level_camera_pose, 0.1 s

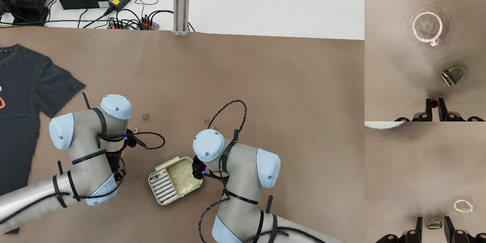R 204 828 142, 43 89 -12, 28 0 96, 31. L -235 829 145, -26 84 -47, 87 0 -49, 13. Camera 844, 2 92 40, 100 -3 0
R551707285543589488528500596031 L441707286474584453587500451013

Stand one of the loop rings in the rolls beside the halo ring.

R551707286543589487529500596000 L441707286474584453587500451000
